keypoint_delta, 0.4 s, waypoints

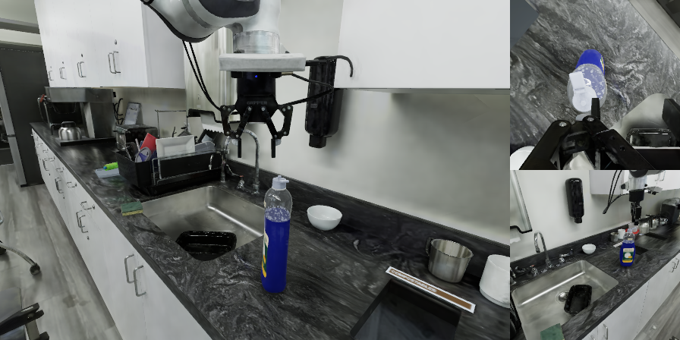R 7 114 507, 4 100 -7, -100 4 1, 63. Camera 437, 1 28 96, 100 -3 0

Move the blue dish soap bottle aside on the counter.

R555501524499501499491495478
